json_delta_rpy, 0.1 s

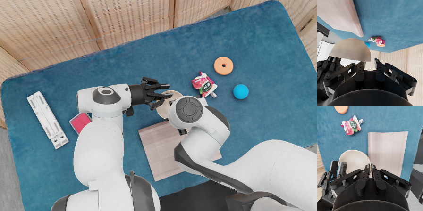R 439 13 177, 14 1 -99, -99 -6 -14, 6. L 552 20 178, -1 -93 -36, 98 6 -18, 30. Camera 250 125 1206, 24 -6 -97, -25 -97 0

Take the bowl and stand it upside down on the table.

{"right": {"grip": 0.00}, "left": {"grip": 0.32}}
